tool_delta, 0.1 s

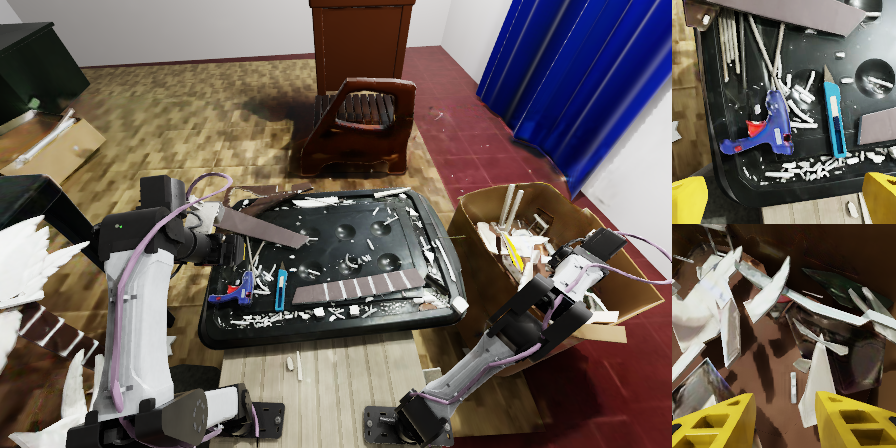R 657 708 419, 53 73 43, 61 3 -79, 31. L -269 507 343, 5 89 46, 100 -4 -4, 79. Camera 754, -1 77 64, 100 2 0

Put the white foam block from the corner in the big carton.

R505511501494503501501 L503493495504503500501
